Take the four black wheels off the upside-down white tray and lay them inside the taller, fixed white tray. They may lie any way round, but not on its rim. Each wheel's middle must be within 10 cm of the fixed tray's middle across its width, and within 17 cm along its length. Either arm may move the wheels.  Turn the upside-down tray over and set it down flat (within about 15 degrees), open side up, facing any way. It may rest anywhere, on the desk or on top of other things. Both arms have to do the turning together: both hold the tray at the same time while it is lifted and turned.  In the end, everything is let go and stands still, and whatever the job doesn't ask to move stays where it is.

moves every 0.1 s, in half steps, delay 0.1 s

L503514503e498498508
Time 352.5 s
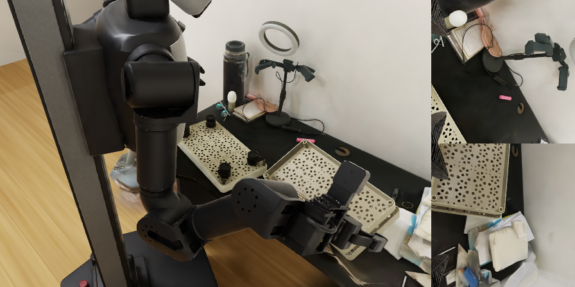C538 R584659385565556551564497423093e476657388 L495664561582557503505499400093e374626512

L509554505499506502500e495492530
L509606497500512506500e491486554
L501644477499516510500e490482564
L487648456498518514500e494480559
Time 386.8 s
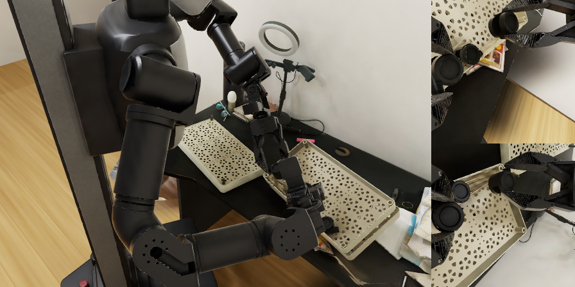C538 R567685437524550583590457500038e471641357 L549691462521573435410540515049e490603566

R513526492 L514520496
R513526492 L514520496
R513528492 L516520497
R513528492 L516520497
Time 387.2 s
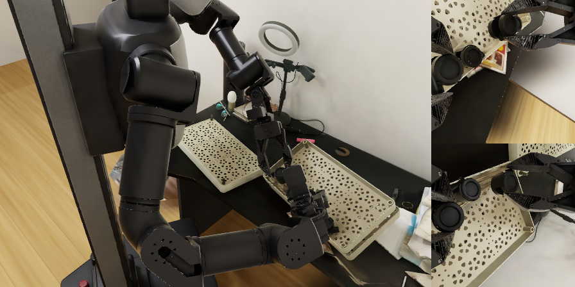C538 R569690435524550583590457500038e474642358 L552695461521573435410540515049e492605563

R511528497 L515522500
R512528502 L512524502
R511526504 L513526506
R510524503 L509526505
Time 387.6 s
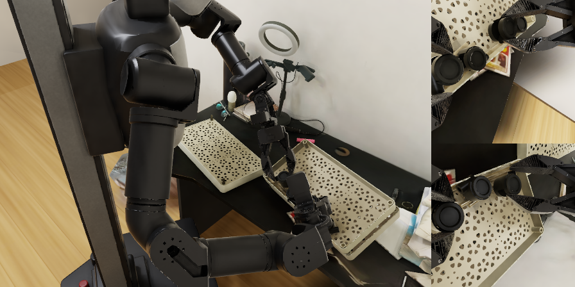C538 R572695435524550583590457500038e477643360 L555699460521573435410541515049e493608561

R507520504 L506524506
R503512505500500500514 L501516504500502500514
R501506504500500500511 L499508504500502500511
R499502502500500500510 L499504504502500501509
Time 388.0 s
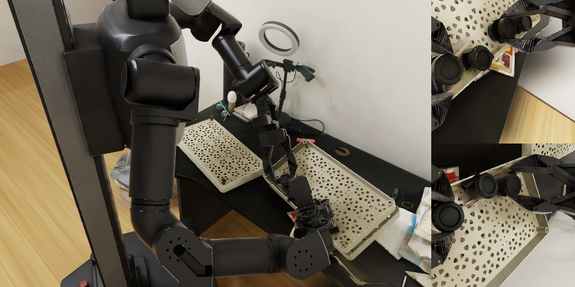C538 R574698435524550583590457500042e479644361 L557702461521572434410541516052e493609559

L497504501
R497502501 L498502499
R497502501
R497502501
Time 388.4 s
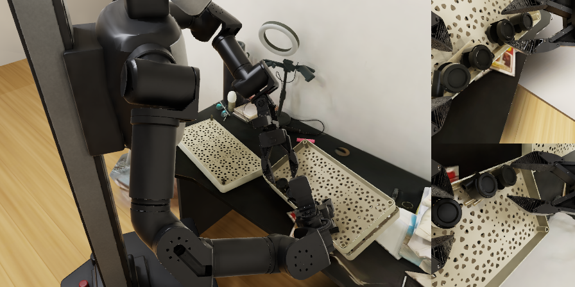C538 R574698435524550583590456500048e479644361 L557702461521573435410541516058e493609559

R494494500 L496494501
R489486496 L492486500
R488478498500500500505 L489478503
R489476501498500499505 L489474507
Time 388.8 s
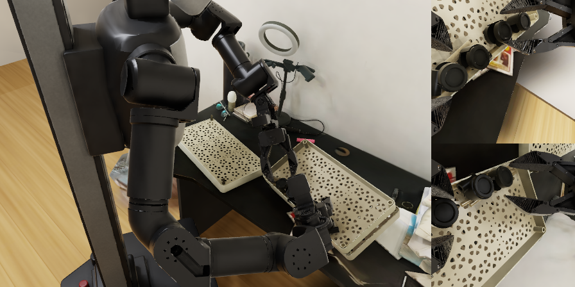C538 R573696436524550583590456500049e478644361 L555700461521573435410540516058e493608560

R490476505 L491474510
R491480510497498501513 L492476512500500500509
R493482517499498502512 L494476519500500500509
R493480521500500500509 L495476522500500500507
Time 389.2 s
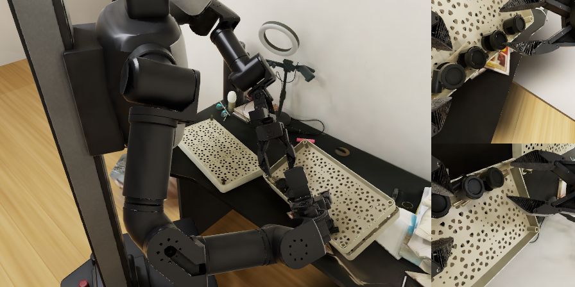C538 R571691437524550583590457500058e476643359 L553696462521573435410540516062e492605563

R496488513 L497484516
R496488513500500500507 L496488511
R496488513500500500506 L496486513
R497492510500500500505 L498490512
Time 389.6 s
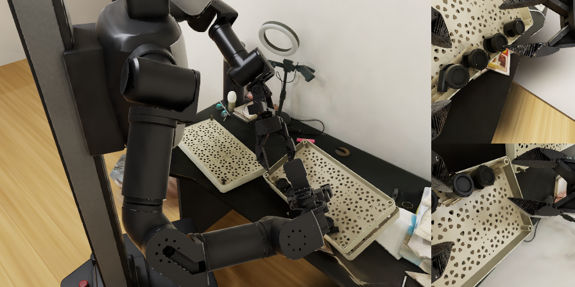C538 R570688441524550583590456500066e475643359 L553692465521573435410540516067e490603566

L500496506
hold
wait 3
L498498506497500501500e492504506
L493496523494500505500e473516519
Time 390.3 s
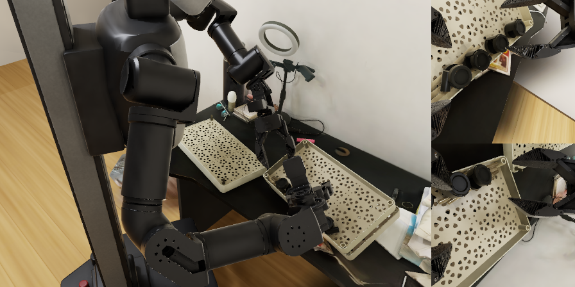C538 R570688441524550583590457500069e475643359 L552691466521573434410540516067e488603568

L486500557494498506500e444532537
L478506596496496507500e415540551
L464516635501494511500e390540558
L444530677509494511500e371530558
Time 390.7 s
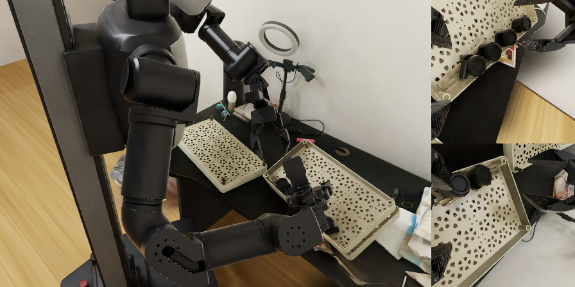C538 R570688441524550583590457500069e475643359 L548692480516572433408536516067e476608575

L418540713519494512500e357512556
L391548740530496518500e355492547
L368542748537500522500e365472537
L359528741541502523500e383456526
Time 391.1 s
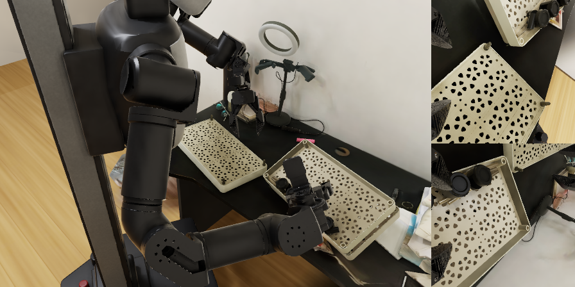C538 R570688441524550583590457500069e475643359 L528700523507583445405522521067e450609585

L364512713541502523500e404448518
L390498664534502519500e432454510
L431494598521502513500e461470504
L472496537509502505500e485488502
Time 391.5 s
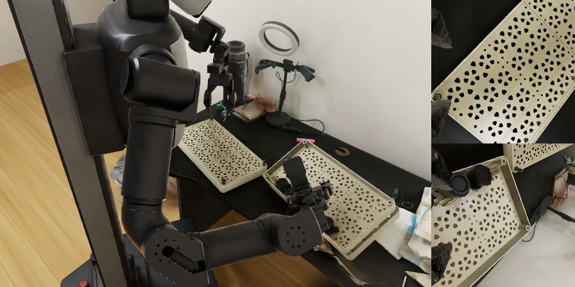C538 R570688441524550583590457500069e475643359 L503702561493595468404502526067e433601588

L494500506
hold
hold
hold
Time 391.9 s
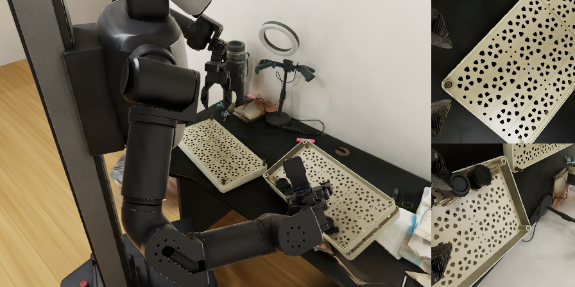C538 R570688441524550583590457500069e475643359 L501701564492595471404500527067e431600589

R498498506500498500500e503500499
R495492522503496499500e508500500
R493484544507492498500e519498500
R488476563509488497500e530498499
R479472579511484497500e536496499
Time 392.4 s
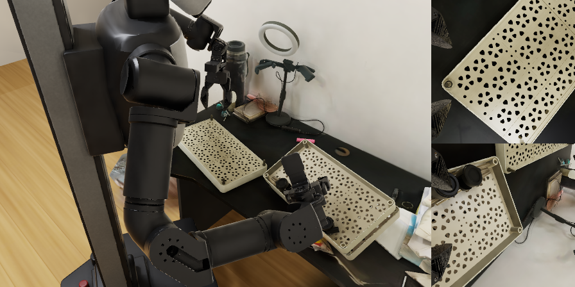C538 R569686447521548585590456502069e477643359 L501701564492595471404500527067e431600589

R469468593513480500500e542496501
R458466600513478500500e548492500
R449468601513478500500e551488497
R438474598511478504500e553486498
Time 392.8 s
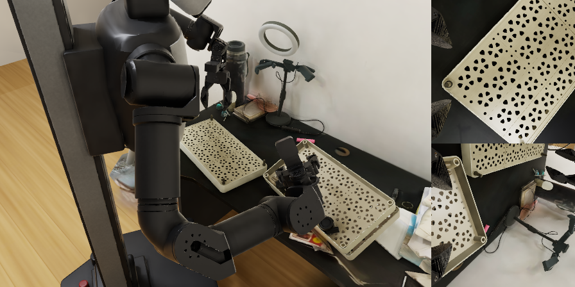C538 R562680466510539591589456509069e485642359 L501701564492595471404500527067e431600589

R428480590511478506500e556482497
R421486578508478509500e556478497
R415496563505478510500e554474494
R415506549503482511500e552470493
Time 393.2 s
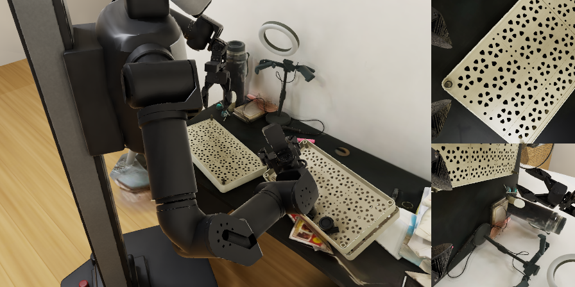C538 R547677483495533594590460519069e495638359 L501701564492595471404500527067e431600589

R416516532500484515500e547466490
R419524517497488516500e543464488
R427532500493492517500e540462487
R431538485490494518500e534460485
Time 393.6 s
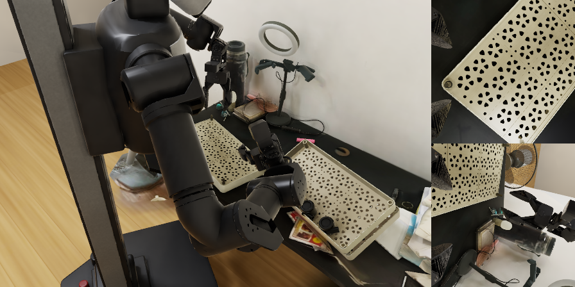C538 R531680489483531593592470527069e504632357 L501701564492595471404500527067e431600589

R443542474488498517500e530460484
R452546466486500517500e526460485
R459546458484502516500e519462485
R469544452485506514500e514464483
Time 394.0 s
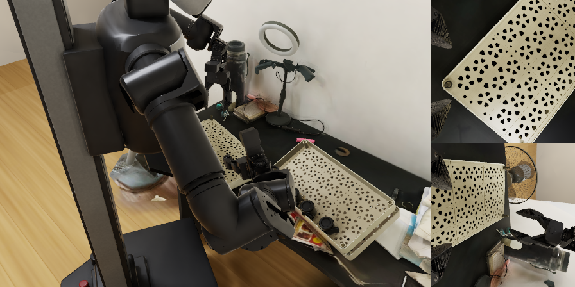C538 R518690483478537590595486529069e510623353 L501701564492595471404500527067e431600589

R475542452486508512500e511466485
R481538454488508511500e509470486
R486530458489508509500e506474487
R493524462489508507500e504478489
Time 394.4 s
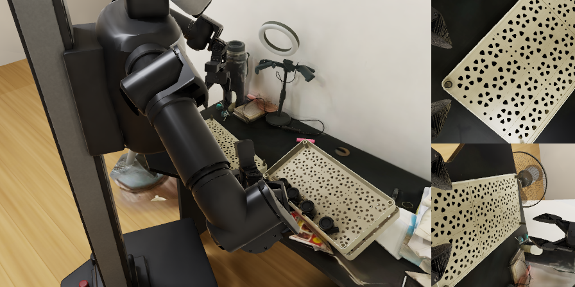C538 R514697475480543588597496524069e512618351 L501701564492595471404500527067e431600589

R496516472492506506500e500484492
R499510483e501492496
R502504492e501496498
R505500497
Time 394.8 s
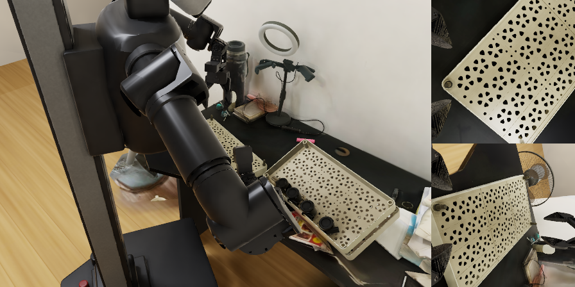C538 R512700471481546587598500522069e512615350 L501701564492595471404500527067e431600589

R507500498
R507500498
R507500498
R504498499
R504498499
hold
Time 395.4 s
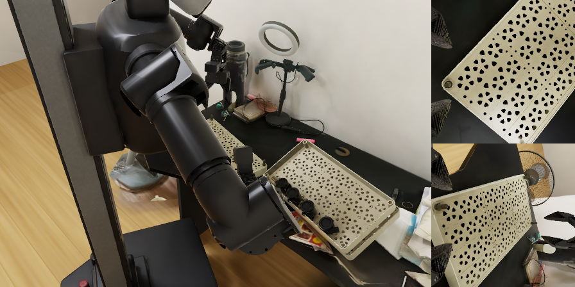C538 R513700471481546587598500521069e512615349 L501701564492595471404500527067e431600589

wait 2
R498506499496504499500 L497506503500498500500
R496512501494508500500 L493512508500496500500
R487518500490510499490 L489518515502494501492
R482524498487510500490 L484522518501494503492
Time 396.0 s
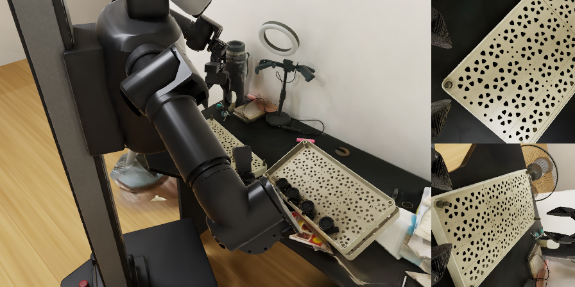C538 R514702471486549586599499517069e512615349 L501703564493595471403501526066e431600589

R479520500487510500491 L484524518501494503494
R483522501489510501491 L485526514500494500492
R483522501492508500494 L486528512500494500494
R483524501492506500500 L486526512
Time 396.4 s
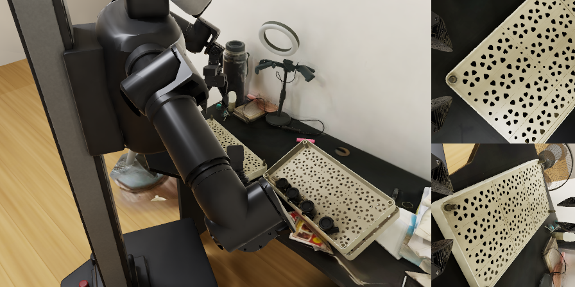C538 R512707470493557582600499509057e511616349 L499707567494595471402501522057e430600588

R485524502 L491526508
R489526503 L496528501
R494532500 L496530499
R494528500 L496526501
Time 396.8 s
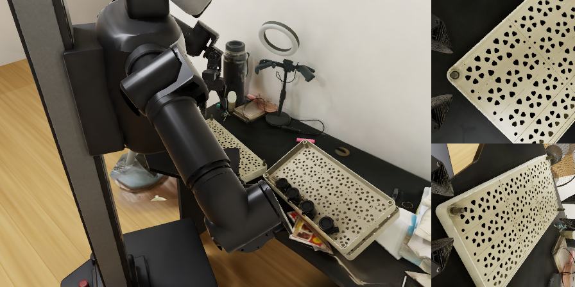C538 R511712470495559581600499507055e511618350 L498712569494596471402501520054e431602588

R494522500 L496522501
R496514501499500502478 L496512501499498502478
R496506501499500502478 L496506499499500502478
R494502500500500500482 L496502499500500500483
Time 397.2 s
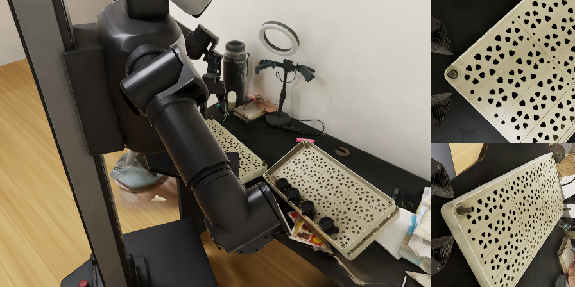C538 R511715470495559581600500507045e511620352 L498716569494595471402500520044e432604588

R494500500500500500493 L496500499502500501494
R494500500
R496502501
R496502499 L496500501
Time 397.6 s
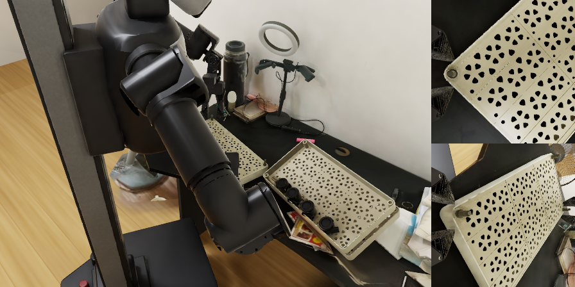C538 R511715470495559581600499507034e511620352 L498716568494596471402500520033e432604588

R496502499 L496500501
R496502507 L498502493
R493502515 L498502485
R493500515 L498500485
R494496513 L498500485
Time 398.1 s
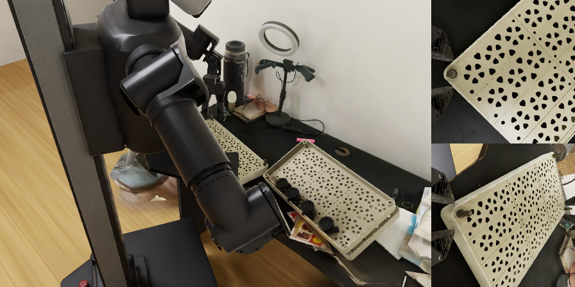C538 R511716471495560580600499506034e511621352 L498716569494596473402499519033e432604588

R493484510 L499488483
R493472510 L499476483
R494472511 L503478484
R498468512 L507476485495500496500
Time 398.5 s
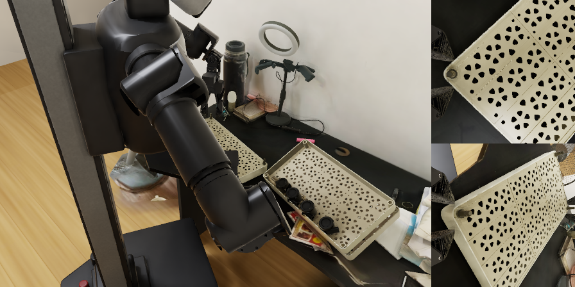C538 R510714471495560579600500506034e511619351 L497714569494596473402499520033e431602588

R498462512505498497500 L505470485495500496500
R500466513506498495500 L505474485495502496500
R501466511507498492500 L505474485494500492500
R501464509507496490500 L505472483493500487500
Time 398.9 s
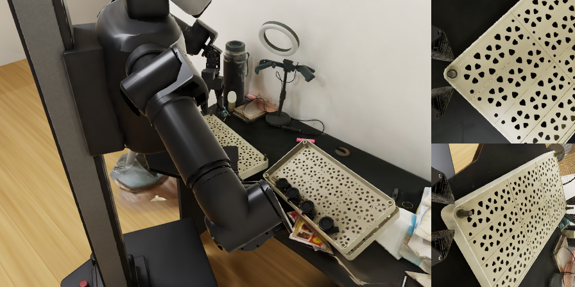C538 R511710471496560580600497507034e511617350 L498710568496596472402501519033e429599588

R501458511508496488500 L503468482493500487500
R501460511508498488500 L503470482493500487500
R496474511506498494500 L501482484494502492500
R493486510 L499492483
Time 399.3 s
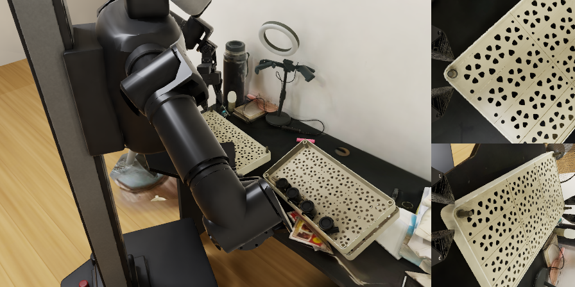C538 R512705470501558582599489507034e510614348 L498705568504595470402509518033e425594589

R493488510 L503496484
R493488510 L503496484
R493488510 L503496484
R493488510 L503496484
R493488510 L503496484
R493490510 L503498484
R493490510 L503498484
R493490510 L503496484
R493490510 L503496484
R493490510 L503496484
R493490510 L503498484
R493490510 L503498484
R493490508 L503498484
R493490508 L503496484
R493490510 L503496484
R498480508506496494500 L503486482494500492500
R502468507508496488500 L505474478494500486500
R502466507508496488500 L501472477492500487500
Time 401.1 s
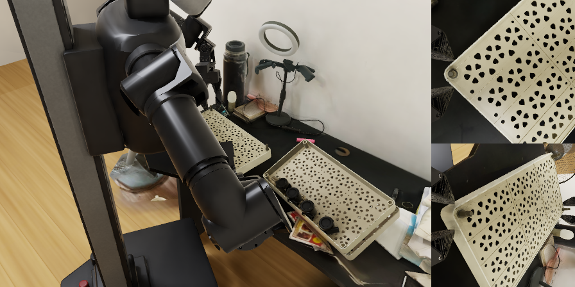C538 R513703470502556583598485508034e510614347 L498703568508595470402513518033e423592589

R500466506509496486500 L499472477492502485500
R503464505510496482500 L501470475491502482500
R498468506509496486500 L499474477492502487500
R496470505509496486500 L499476477492502485500
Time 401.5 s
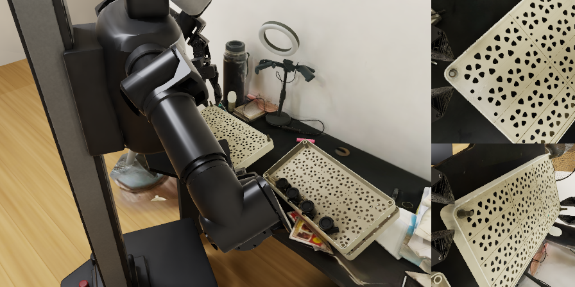C538 R515697470506552585596473510034e509611345 L499697567518593467404524517033e419586588

R499468504511496485500 L500472475493502483500
R497470503511496487500 L498472474494504486500
R499472502509496486500 L500472475492504485500
R501470503509494484500 L500470473491504482500
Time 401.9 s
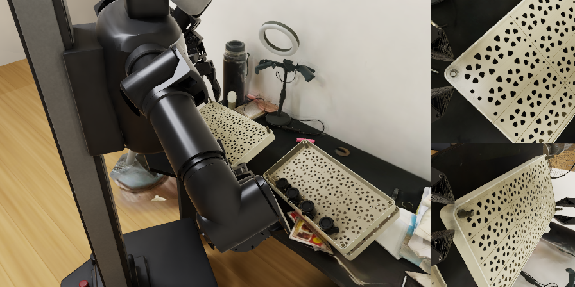C538 R516692470510547588592461510034e508609344 L499693567528590465408535516033e416580587

R499470504509494486500 L500472475493504483500
R501474503509496484500 L500470473495504484500
R501472503510496482500 L500468473493506483500
R499474502509496484500 L498470472493506483500
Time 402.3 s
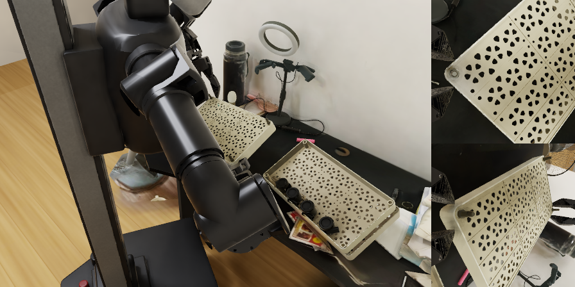C538 R518687469513540590586450510034e507607343 L500687566538585464413546516034e413575586

R499474502509494484500 L500470473493506483500
R502474501510494482500 L501466471493506481500
R502478501507496483500 L503468471493506483500
R502478501508496482500 L501470471493508483500
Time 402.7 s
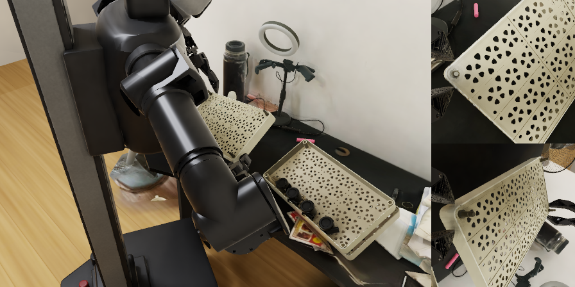C538 R519683469515533593578438509034e507606342 L500682565547579462419556517034e410571584

R502474501510496480500 L503466471494508479500
R499478502509496484500 L500470473493508483500
R502480501510496482500 L501470471493510483500
R502476501511494478500 L503468471494510479500
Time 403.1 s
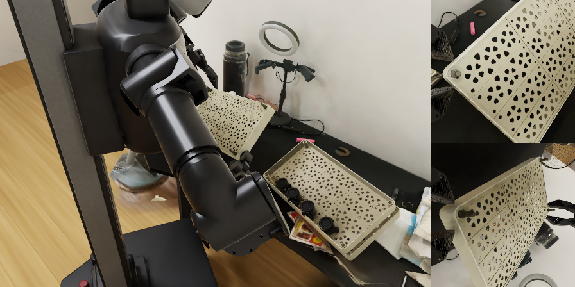C538 R521679468518526595569428507034e506605342 L500677564555573459428566520034e408569583

R499480502509496484500 L500474473495508484500
R501482503508496482500 L500472473495510482500
R504478501510496476500 L503468471495512477500
R501484503507498483500 L500476473495510484500
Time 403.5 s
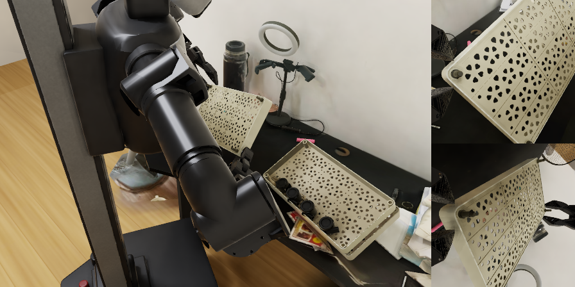C538 R522675468519517597557418504034e506605342 L501672563563564456439575523034e406568582

R499486502507498483500 L500476473497512484500
R501480503512496474500 L503470471496514478500
R503480503513496471500 L502470473496516474500
R503482505512496470500 L503474476498518474500
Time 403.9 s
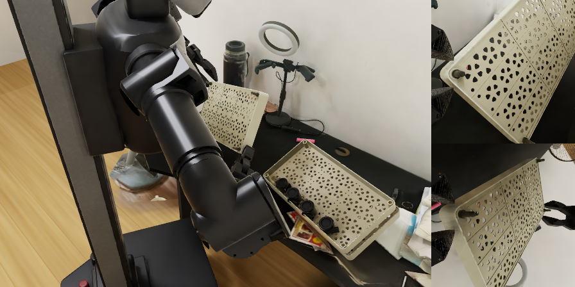C538 R524672467520508598542409499034e506606342 L501667561568556451452583528034e405568581

R501484504512496470500 L505478477498520474500
R501486504512496470500 L506480475498520474500
R499490504512496470500 L505484477500520475500
R499492504512496470500 L505486477500522475500
